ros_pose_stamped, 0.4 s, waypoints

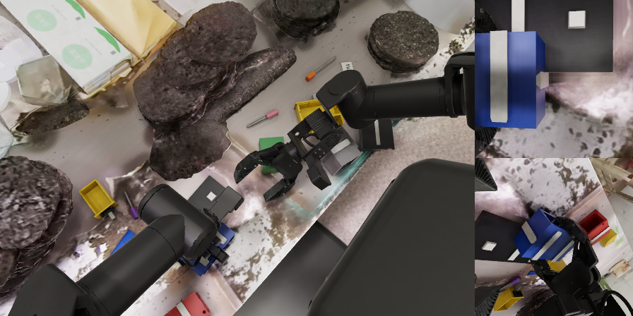R 299 -81 87, 15 86 -50, 66 29 69, 108. L 286 70 13, -2 -1 -100, -100 -9 2, 89. Camera 178 68 946, 22 -23 -95, -72 -69 0
right_pose: {position: {x: 0.2986, y: -0.0807, z: 0.0872}, orientation: {x: -0.344, y: -0.793, z: -0.488, w: 0.117}}
right_gripper: {position: 0.1080}
left_pose: {position: {x: 0.2855, y: 0.0695, z: 0.0133}, orientation: {x: 0.737, y: -0.676, z: -0.003, w: 0.008}}
left_gripper: {position: 0.0891}

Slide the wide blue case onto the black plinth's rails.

right_pose: {position: {x: 0.2986, y: -0.0807, z: 0.0872}, orientation: {x: -0.344, y: -0.794, z: -0.488, w: 0.117}}
right_gripper: {position: 0.1078}
left_pose: {position: {x: 0.2991, y: 0.0712, z: 0.0135}, orientation: {x: 0.737, y: -0.676, z: -0.003, w: 0.006}}
left_gripper: {position: 0.0872}
